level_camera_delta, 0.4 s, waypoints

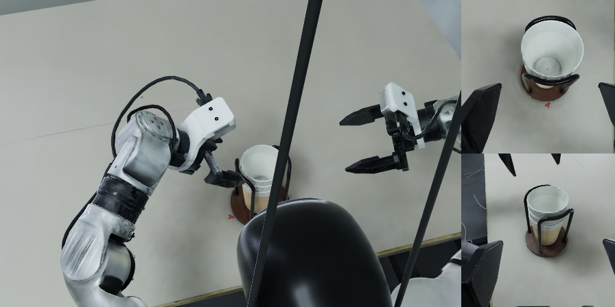R 183 698 526, -91 42 2, 2 0 100, 81. L -2 718 513, 64 71 29, 42 -1 -91, 81. Camera 879, 0 81 59, 100 0 0

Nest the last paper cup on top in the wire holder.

R500500500500500500501 L479493487501501496501
